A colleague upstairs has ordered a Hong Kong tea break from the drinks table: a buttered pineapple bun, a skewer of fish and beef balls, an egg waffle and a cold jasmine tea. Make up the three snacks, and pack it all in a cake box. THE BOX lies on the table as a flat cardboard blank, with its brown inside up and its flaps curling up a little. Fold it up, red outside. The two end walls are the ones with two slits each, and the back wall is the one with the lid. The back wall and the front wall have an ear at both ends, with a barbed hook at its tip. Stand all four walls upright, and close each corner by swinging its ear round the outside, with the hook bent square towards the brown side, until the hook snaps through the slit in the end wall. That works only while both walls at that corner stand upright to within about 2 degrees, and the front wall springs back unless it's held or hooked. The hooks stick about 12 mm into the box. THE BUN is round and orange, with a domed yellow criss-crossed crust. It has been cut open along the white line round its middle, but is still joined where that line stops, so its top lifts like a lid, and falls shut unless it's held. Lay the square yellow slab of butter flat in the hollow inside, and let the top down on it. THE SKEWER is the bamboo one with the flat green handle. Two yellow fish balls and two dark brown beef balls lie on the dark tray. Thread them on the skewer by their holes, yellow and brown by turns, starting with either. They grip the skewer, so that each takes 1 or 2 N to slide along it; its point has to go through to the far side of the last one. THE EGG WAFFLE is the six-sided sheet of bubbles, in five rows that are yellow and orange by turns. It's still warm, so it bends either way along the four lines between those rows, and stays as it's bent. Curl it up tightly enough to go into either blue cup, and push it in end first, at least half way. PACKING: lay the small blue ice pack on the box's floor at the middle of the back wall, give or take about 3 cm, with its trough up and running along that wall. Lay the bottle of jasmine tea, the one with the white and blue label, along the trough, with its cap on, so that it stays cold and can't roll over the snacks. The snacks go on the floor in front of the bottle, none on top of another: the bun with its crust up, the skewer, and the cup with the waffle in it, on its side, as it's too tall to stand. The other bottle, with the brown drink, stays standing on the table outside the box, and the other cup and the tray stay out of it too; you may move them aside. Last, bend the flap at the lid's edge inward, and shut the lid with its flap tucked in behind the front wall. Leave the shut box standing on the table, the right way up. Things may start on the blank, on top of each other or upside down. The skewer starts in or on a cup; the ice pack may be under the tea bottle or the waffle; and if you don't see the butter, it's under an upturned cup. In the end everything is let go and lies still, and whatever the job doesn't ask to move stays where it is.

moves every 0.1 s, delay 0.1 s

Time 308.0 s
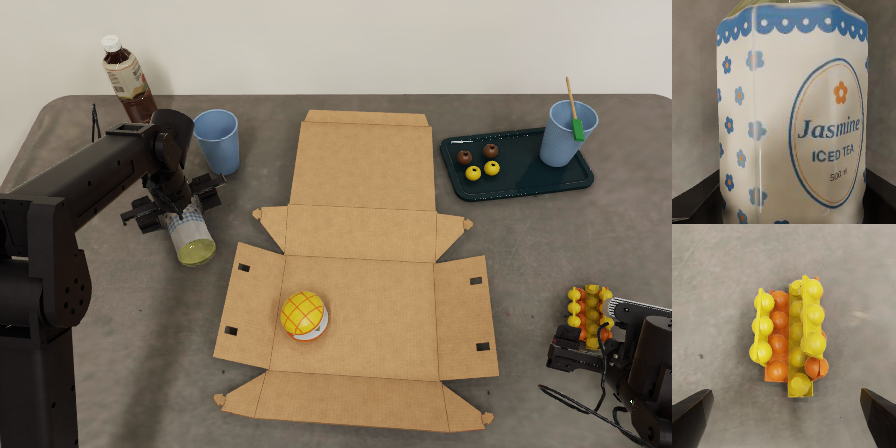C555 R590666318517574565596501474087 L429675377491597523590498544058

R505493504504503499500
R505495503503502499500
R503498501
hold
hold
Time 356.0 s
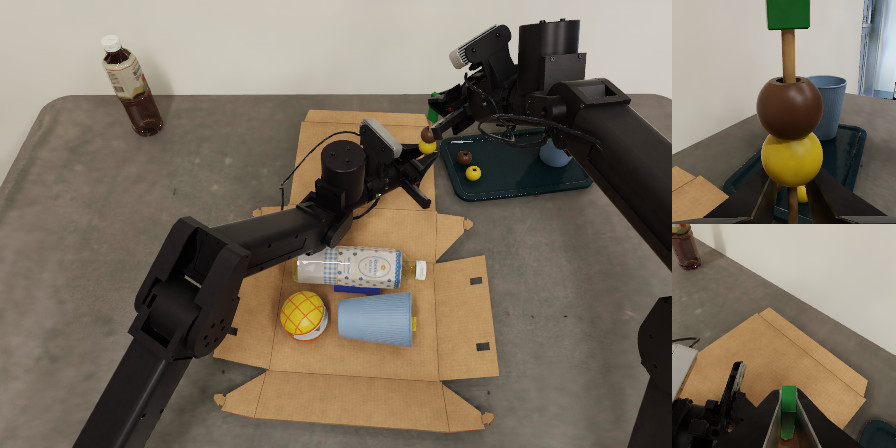C555 R534620391445554563576501566008 L538647393585504553553502415016

hold
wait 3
R501497501 L499504501
R501495501 L499507502
R501496501 L480508490
R500497500 L462510477
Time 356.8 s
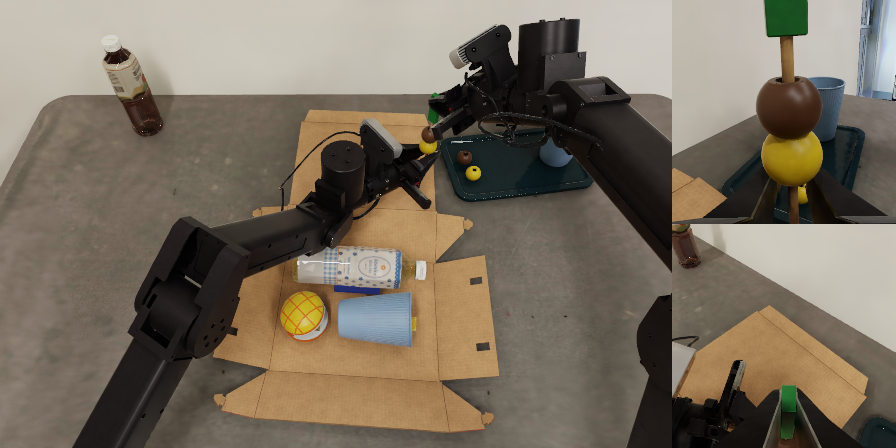C555 R534620391445556562576502565008 L537647392585504553553502415016

R499487501 L469514486495499506515
R497475500 L484519501492498512515
R498464500502502501493 L495531503487498517522
R499459500501506501493 L496537503486497519515
R513472513500513501493 L496529503490497513508
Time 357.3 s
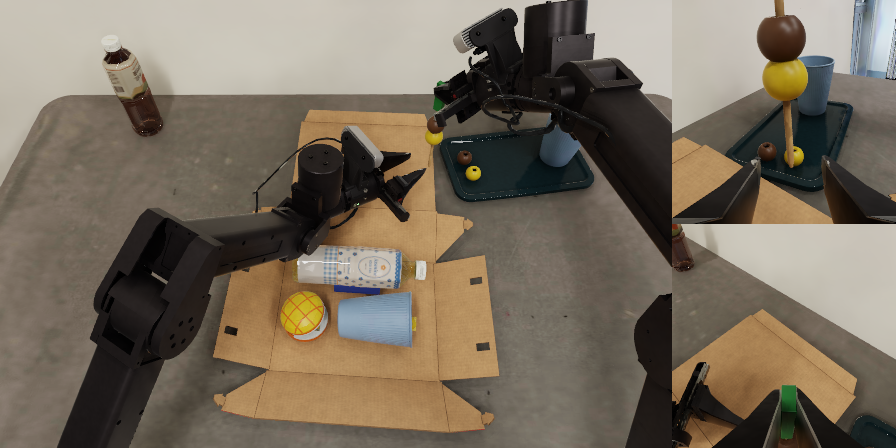C555 R536613392448556564578501562008 L530649387585515550551502414039

R525487526500517502493 L495521503494497507500
R536508535499521501493 L494517504496498504500
R538515536500523501493 L495515504496498504500
R534515535502523502493 L494515504496497504500
R533513536504523502493 L494516504496497503500
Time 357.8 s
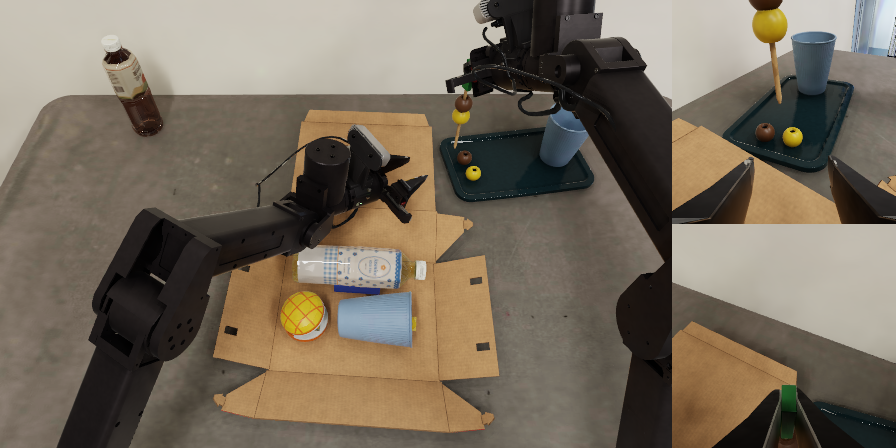C555 R549615404471559575593501536008 L530651386584523550551502414043

R528516530504519502493 L495513503497498502500
R523519524504516502493 L496511502498499502500
R511517515504511502493 L498507501
R504514509504507501493 L499503500
R498503505504503501493
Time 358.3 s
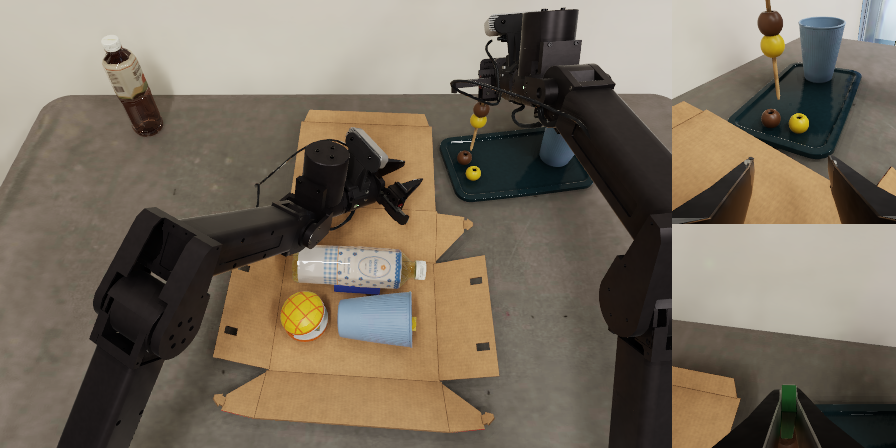C555 R560628414491558581599500510008 L529654387582526551553501415043

R496494504504501502493
R496490503503500502493
R497491502503500501493
R497492502
R496492502
